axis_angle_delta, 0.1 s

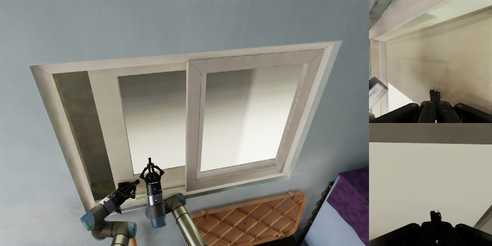R 786 -21 873, 73 0 68, 0 100 0, 1. L 788 60 728, 61 -79 0, 79 61 0, 0. Camera -128 26 1750, 79 -20 -58, -24 -97 0

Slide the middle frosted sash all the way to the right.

right position: 0.3 0.9 -0.5; rotation: -0.24 0.97 0.00 0.6; gripper: 0.0
left position: 0.1 1.0 -0.2; rotation: 0.12 0.56 0.82 0.3
